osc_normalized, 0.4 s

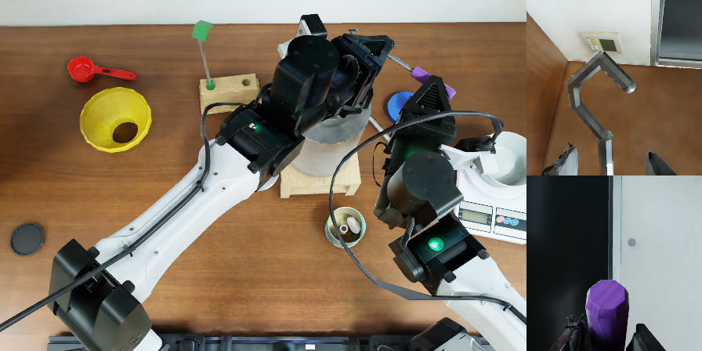R 351 -190 369, 94 -33 2, 2 0 -100, 15. L 409 -123 374, 67 -71 -22, 16 -15 97, 35. Camera 30 33 898, 35 1 -94, 1 -100 -1

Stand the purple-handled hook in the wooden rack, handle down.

[0.000, -0.001, 0.002, 0.000, 0.000, 0.000, 1.00, 0.002, -0.002, 0.000, 0.012, 0.010, 0.001, 1.00]
